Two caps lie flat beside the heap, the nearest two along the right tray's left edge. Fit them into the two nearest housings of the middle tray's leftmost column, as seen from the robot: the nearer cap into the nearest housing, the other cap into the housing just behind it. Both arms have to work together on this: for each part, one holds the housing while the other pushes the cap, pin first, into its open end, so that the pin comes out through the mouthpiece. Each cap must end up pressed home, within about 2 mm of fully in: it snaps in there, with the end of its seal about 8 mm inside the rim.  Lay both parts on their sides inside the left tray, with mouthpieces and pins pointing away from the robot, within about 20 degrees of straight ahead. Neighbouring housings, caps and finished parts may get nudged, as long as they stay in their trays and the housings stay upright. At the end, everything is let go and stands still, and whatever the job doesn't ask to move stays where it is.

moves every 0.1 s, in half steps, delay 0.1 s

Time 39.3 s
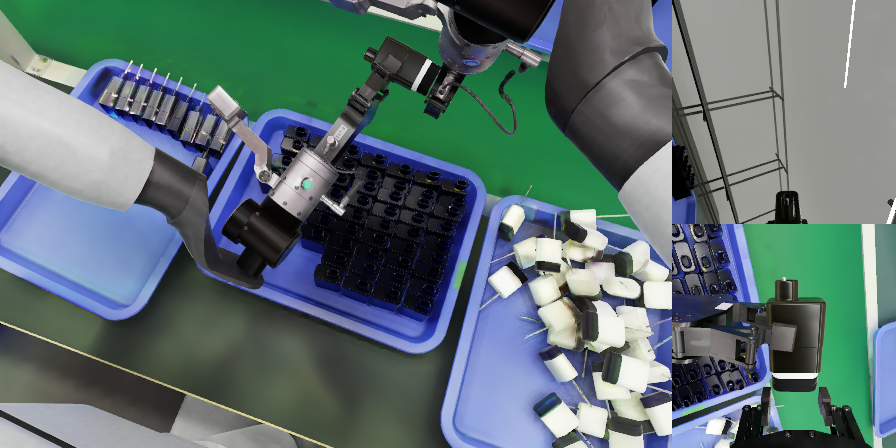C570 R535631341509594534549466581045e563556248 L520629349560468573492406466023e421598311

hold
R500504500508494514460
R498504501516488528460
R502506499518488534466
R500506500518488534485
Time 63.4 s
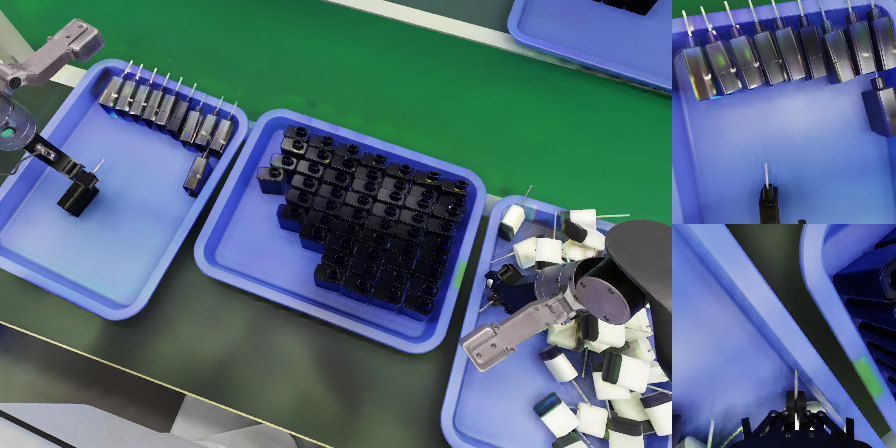C570 R562690289475596510444477580002e587585214 L407673332507599507583498445018e346583277

R500476494496492506499 L529500497504514490500
R499476492500490500499 L532500498504516490500
R495476489500488500499 L530500500504516488500
R495478489501488497499 L528500499502514490500
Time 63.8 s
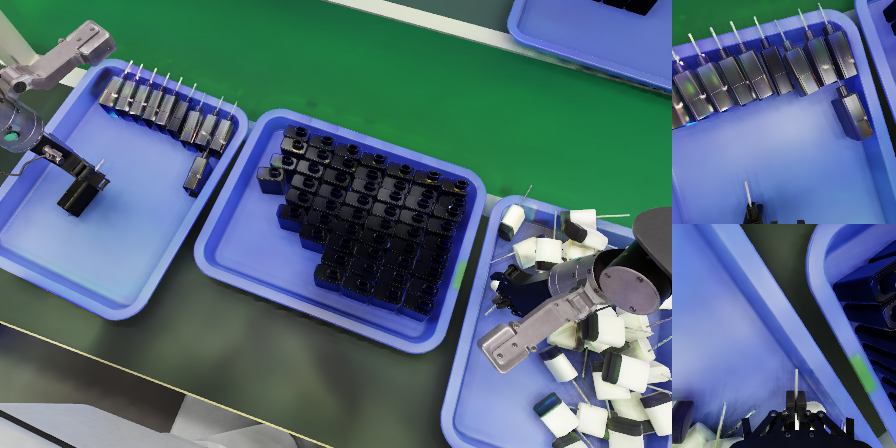C570 R562686286472596506440478577002e587584214 L413672333516598510576494435018e346584277

R495480489501488497499 L523500499502512490500
R495486483501486497499 L526500500504514490500
R497490482502486495499 L526500500504514490500
R497492477501486493499 L530498499504514490500
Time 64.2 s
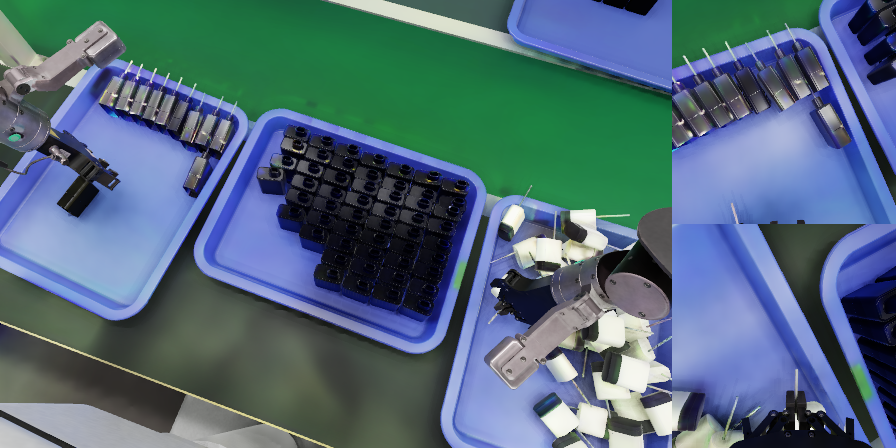C570 R562684283474597504432479571002e587584211 L418672333523597511569492428018e346584277

R496494476501484491499 L530498500504516490500
R496496474501482491499 L532500500504518490500
R496496474501484493499 L530500500504516490500
R496494474501484493499 L528502499504514490500
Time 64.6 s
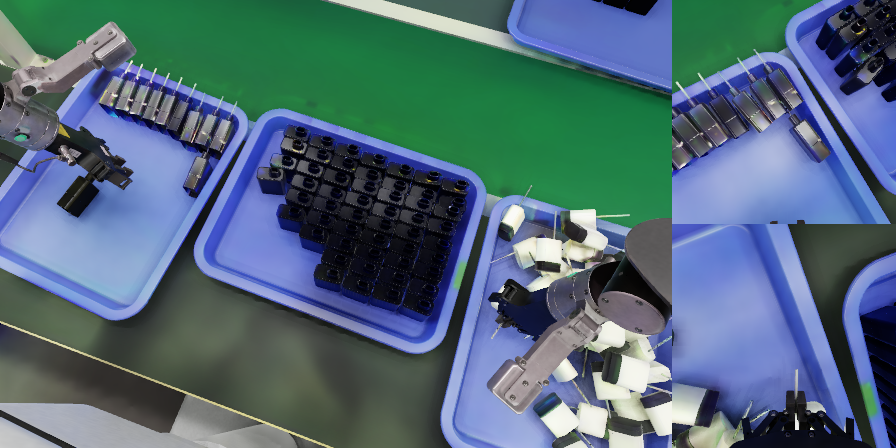C570 R562683279479598502425482563002e587583208 L423671334531594511560490421018e346584277

R497494473501484493499 L528502499504516490500
R496494474501484493499 L528502499502516490500
R496496474501484491499 L529502501502516490500
R496496474501484491499 L529502501504516490500
